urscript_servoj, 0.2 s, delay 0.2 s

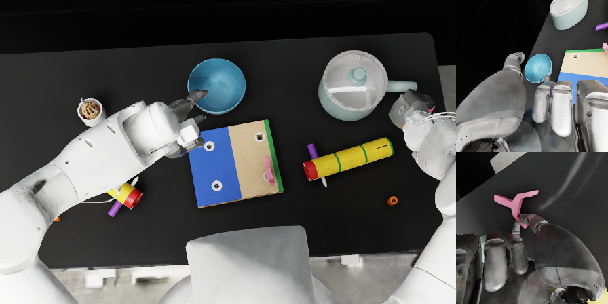R joints 113 -39 -85 68 -102 -20 -10, 508 -495 8, 16 -57 -81, -96 -28 0, 4, tips -47 -86 191, -46 -96 191, -30 -76 98, -10 -80 92, 9 -86 81. L joints 118 -33 -36 93 76 -40 -21, 523 37 205, 48 -82 -32, -36 15 -92, 70, tips -54 58 196, -55 138 197, -25 80 97, -5 82 91, 13 87 82. Camera 124 27 1283, 26 -3 -96, -11 -99 0
servoj([1.9740, -0.6825, -1.4839, 1.1855, -1.7749, -0.3444, -0.1744]) # right
rq_move(244) # right
set_thumb([-0.047, -0.086, 0.191]) # right
set_index([-0.046, -0.096, 0.191]) # right
set_middle([-0.030, -0.076, 0.098]) # right
set_ring([-0.010, -0.080, 0.092]) # right
set_little([0.009, -0.086, 0.081]) # right
servoj([2.0555, -0.5788, -0.6288, 1.6161, 1.3258, -0.6935, -0.3728]) # left
rq_move(76) # left
set_thumb([-0.054, 0.058, 0.196]) # left
set_index([-0.055, 0.138, 0.197]) # left
set_middle([-0.025, 0.080, 0.097]) # left
set_ring([-0.005, 0.082, 0.091]) # left
set_little([0.013, 0.087, 0.082]) # left

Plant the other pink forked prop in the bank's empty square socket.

servoj([2.0466, -0.6926, -1.5087, 1.2332, -1.7836, -0.3279, -0.1612]) # right
rq_move(255) # right
rq_move(69) # left
set_index([-0.054, 0.137, 0.197]) # left
